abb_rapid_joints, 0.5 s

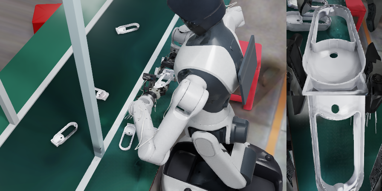R joints -104 -23 81 -138 -42 -36 46, 216 -127 197, 8 65 -76, 99 -13 0, 96. L joints 61 -52 -25 -101 49 -39 -3, 224 -74 196, -12 -98 -19, -96 7 26, 67. Camera -171 1147 1670, 24 -58 -78, -92 -38 0
T_ROB_R: MoveAbsJ [-104.2,-23.3,81.4,-137.8,-42.0,-35.6,46.0], vmax, fine, tool0;
T_ROB_R: g_MoveTo 95.9;
T_ROB_L: MoveAbsJ [61.4,-52.4,-25.2,-101.2,48.9,-38.8,-3.3], vmax, fine, tool0;
T_ROB_L: g_MoveTo 67.4;

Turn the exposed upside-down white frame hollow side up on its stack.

T_ROB_R: MoveAbsJ [-104.1,-23.1,81.3,-137.8,-42.0,-35.5,45.8], vmax, fine, tool0;
T_ROB_R: g_MoveTo 96.4;
T_ROB_L: MoveAbsJ [62.0,-52.5,-25.9,-101.4,68.6,-38.6,8.7], vmax, fine, tool0;
T_ROB_L: g_MoveTo 27.5;
